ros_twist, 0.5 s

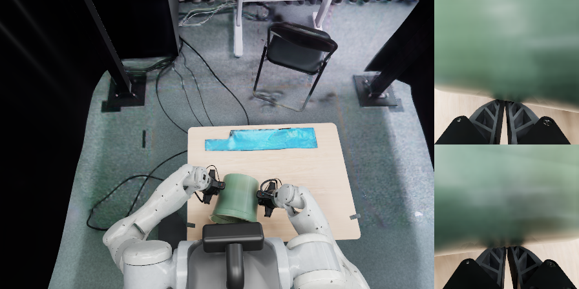R 251 -163 103, 13 38 -91, 97 -24 3, 0. L 302 22 102, -4 -39 -92, -98 21 -5, 0. Camera 21 32 1316, 39 -1 -92, -3 -100 0

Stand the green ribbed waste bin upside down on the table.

right_twist: {linear: {x: 0.017, y: -0.042, z: 0.093}, angular: {x: -0.19, y: -0.72, z: -0.03}}
right_gripper: {position: 0.000}
left_twist: {linear: {x: 0.022, y: -0.043, z: 0.093}, angular: {x: -0.18, y: -0.72, z: -0.04}}
left_gripper: {position: 0.000}
